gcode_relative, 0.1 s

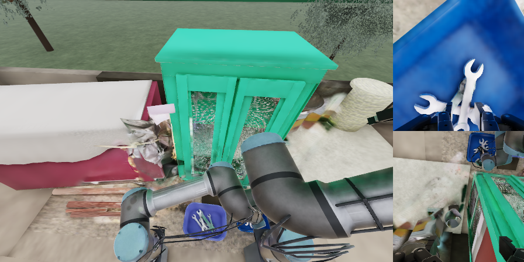R 267 -529 996, 49 -1 -87, -1 100 -2, 88. L 243 -354 54, -24 -1 -97, -69 -70 18, 35. Camera -83 63 1327, 68 0 -73, 0 -100 0

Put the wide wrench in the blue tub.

T2 G91 G1 X0.7 Y13.3 Z10.1 A0.0 B0.0 C0.0 S35.0
